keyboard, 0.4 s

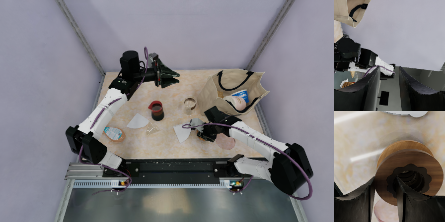R 199 803 284, -37 92 13, 28 -3 96, 32. L 24 448 421, 97 9 22, 8 -99 7, 29. Camera 854, -3 87 50, 100 3 0

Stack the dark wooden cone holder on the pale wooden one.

R> r1 x32
